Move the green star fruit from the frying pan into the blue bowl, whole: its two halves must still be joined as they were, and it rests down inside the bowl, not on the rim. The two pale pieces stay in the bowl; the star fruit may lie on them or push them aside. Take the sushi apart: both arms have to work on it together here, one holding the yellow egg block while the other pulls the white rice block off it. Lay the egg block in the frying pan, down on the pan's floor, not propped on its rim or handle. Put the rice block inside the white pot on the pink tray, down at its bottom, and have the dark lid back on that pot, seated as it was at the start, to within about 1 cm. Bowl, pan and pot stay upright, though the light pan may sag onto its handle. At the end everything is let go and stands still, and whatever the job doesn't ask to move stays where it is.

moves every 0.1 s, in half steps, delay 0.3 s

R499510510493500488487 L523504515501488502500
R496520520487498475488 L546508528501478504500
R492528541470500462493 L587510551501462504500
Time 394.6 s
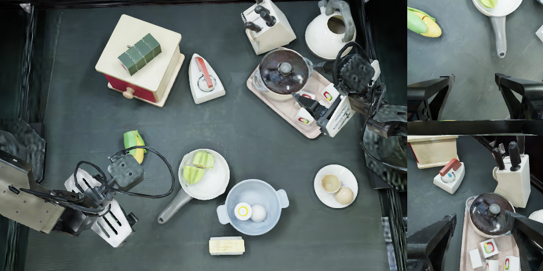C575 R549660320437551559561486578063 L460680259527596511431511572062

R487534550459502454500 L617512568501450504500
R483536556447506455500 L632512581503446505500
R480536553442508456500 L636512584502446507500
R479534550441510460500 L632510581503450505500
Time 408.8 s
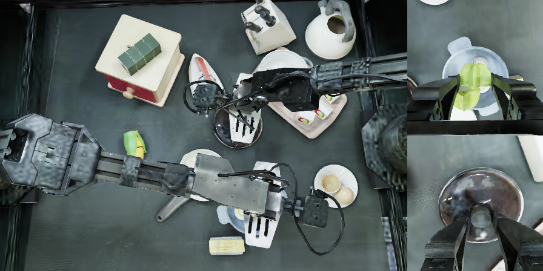C575 R520700309488599502516499599025 L531685259523597497514499599041

R506502495 L506486495
L503488497
L501490498
L502490501
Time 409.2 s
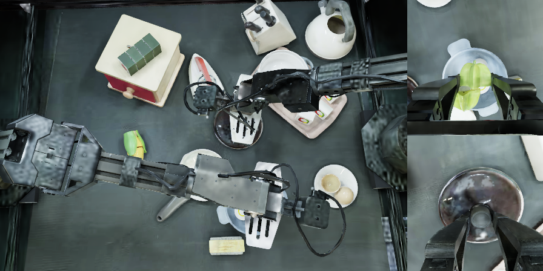C575 R521701308489599502515499599025 L532685259524597497515499599041

L502492501
L502492501
L500492500
L500494500
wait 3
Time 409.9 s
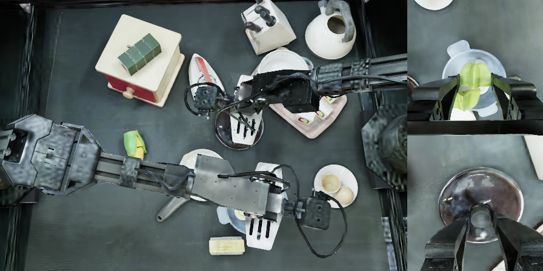C575 R521701308489599502515499599025 L532684258525597497515499599041

L496518501
L494540500
L492554500
L492558500
L492542500
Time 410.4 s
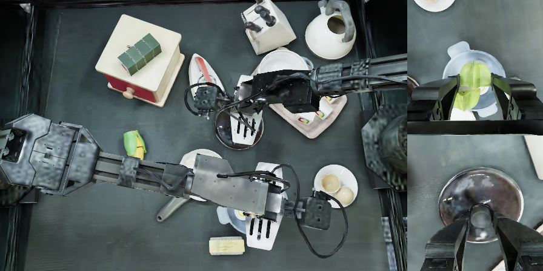C575 R521701308489599502515499599025 L532685258526596497515499599041

L489532501
L491524502
L491520502
L491520502
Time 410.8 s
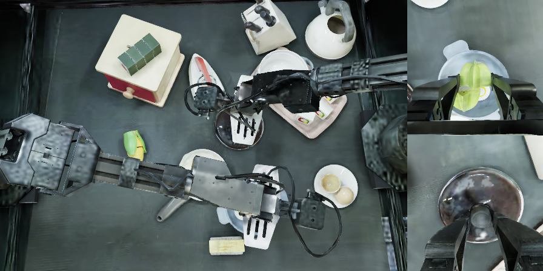C575 R521701308489599502515499599025 L532690258527596496515499599041

L491520502
L493518502
L496514501
L498510501
L498510499
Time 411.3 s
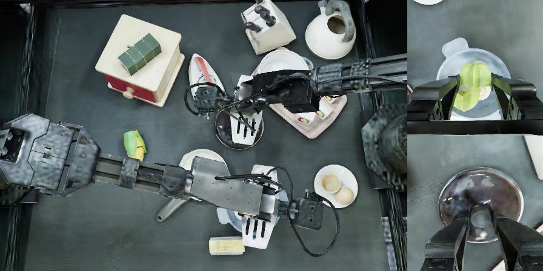C575 R521701308489599502515499599025 L531691258526596497515499599041

L498510499
L498510501
L498506499
hold
hold
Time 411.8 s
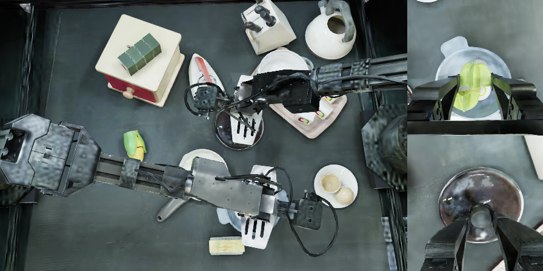C575 R521701308489599502515499599025 L531692258525597497515499599041

hold
hold
R500502500500500500523 L499502502499498502514
R498500499500500500523 L500502500499500502514
R498500499500500500516 L500500500498500499510
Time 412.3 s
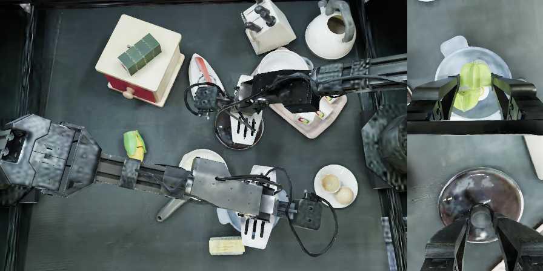C575 R521701308489599502515499599028 L531692258525597497515499599042

L504494501
L504494501
L501492502
L502492501
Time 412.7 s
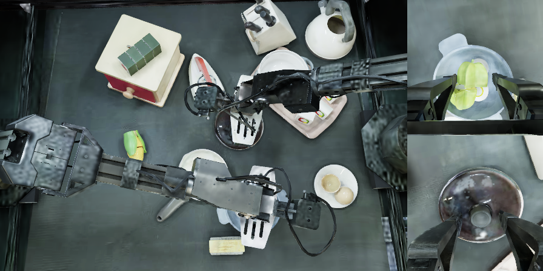C575 R521701308489599502515499599048 L531693258525597497515500599054

L498462499
L493432502
L467418469499492504494
L447412434498482506494
L427458401501476511493
